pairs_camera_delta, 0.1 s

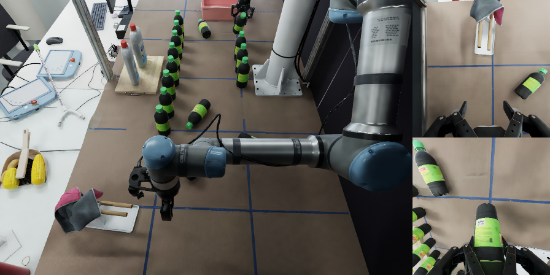R 212 -716 1532, -11 81 57, 99 8 8, 66. L -115 215 805, -2 60 80, 4 -80 60, 88. Camera 993, 0 -58 -81

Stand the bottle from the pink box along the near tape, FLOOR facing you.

R: position x=-3 y=+44 z=+16 rotation rx=-13.6 ry=+2.1 rz=-0.1 grip=-40
